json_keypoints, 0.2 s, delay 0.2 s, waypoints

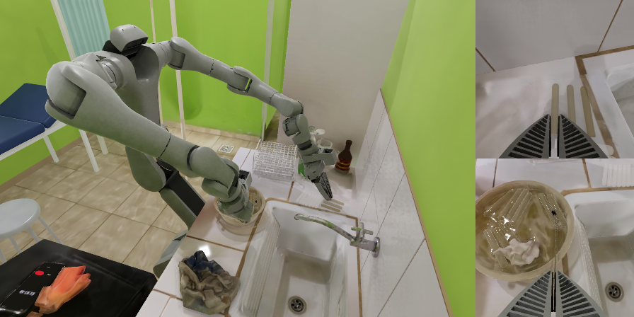R 488 -195 83, 4 46 -89, 100 -8 0, 2. L 758 100 20, 53 -11 -84, -21 -98 0, 9. Camera 684 -806 777, -28 78 -56, 94 34 0
{"right": {"points": [483.9, -249.9, 190.0, 477.2, -194.3, 83.3, 499.0, -195.9, 83.3]}, "left": {"points": [694.3, 114.0, 121.1, 754.4, 85.9, 20.0, 760.6, 114.7, 20.0]}}

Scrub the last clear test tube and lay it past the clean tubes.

{"right": {"points": [482.7, -251.3, 186.8, 476.7, -196.5, 79.8, 496.6, -198.0, 79.7]}, "left": {"points": [695.5, 112.7, 121.7, 756.8, 88.1, 21.1, 761.2, 107.6, 20.9]}}
